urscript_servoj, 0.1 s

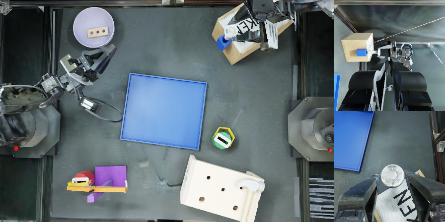R joints -62 -5 28 54 57 -93, 260 -161 186, -6 74 -67, 100 8 0, 34. L joints 30 -16 69 -3 -55 92, 195 151 231, 52 -85 3, -2 3 100, 0. Camera 0 -8 853, 7 3 -100, 1 -100 -3
servoj([-1.0755, -0.0835, 0.4828, 0.9501, 0.9921, -1.6201]) # right
rq_move(110) # right
servoj([0.5166, -0.2866, 1.2073, -0.0535, -0.9673, 1.6056]) # left
rq_move(255) # left

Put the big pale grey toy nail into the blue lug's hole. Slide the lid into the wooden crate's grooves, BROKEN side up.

rq_move(155) # right
servoj([0.5474, -0.2815, 1.2276, -0.0054, -0.9641, 1.5745]) # left
